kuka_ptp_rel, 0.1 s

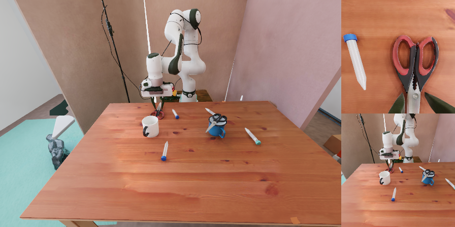R joints -10 -18 -31 -152 -12 138 17, 318 -259 16, 1 0 -100, -3 -100 0, 42. Camera 1112 -184 490, -83 1 -55, 3 100 -4

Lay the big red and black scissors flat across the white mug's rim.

PTP_REL {A1 0.05, A2 -0.05, A3 0.00, A4 0.03, A5 -0.04, A6 -0.05, A7 0.02}
GRIP(0.0)
